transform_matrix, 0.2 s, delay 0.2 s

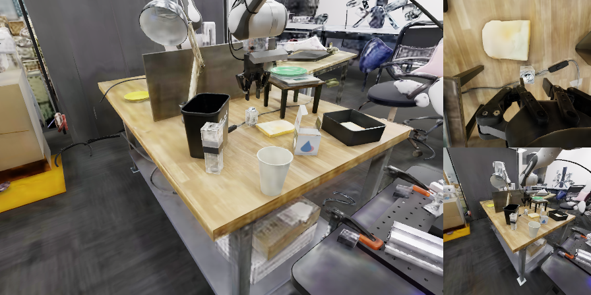R 718 -78 125, -1 0 -100, 20 98 -1, 43. Camera 9 565 444, 71 -49 -50, -58 -82 -3
matrix: -0.980 0.200 -0.006 0.718 0.200 0.980 -0.004 -0.078 0.005 -0.005 -1.000 0.125; gripper: 0.043

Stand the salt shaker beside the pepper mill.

matrix: -0.980 0.199 -0.004 0.729 0.199 0.980 0.006 -0.084 0.005 0.005 -1.000 0.121
